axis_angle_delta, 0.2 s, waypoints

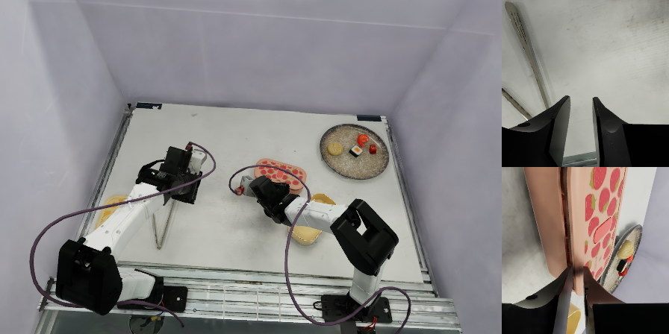R 375 -80 62, 79 -3 -61, 60 -15 79, 11. L 291 224 121, 48 -13 -87, -26 -96 0, 25. Camera -123 32 950, 54 0 -84, 5 -100 3

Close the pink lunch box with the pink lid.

right position: 0.1 0.0 0.5; rotation: 0.50 0.86 -0.11 6.2; gripper: 1.6
left position: 0.0 0.0 0.0; gripper: 2.6
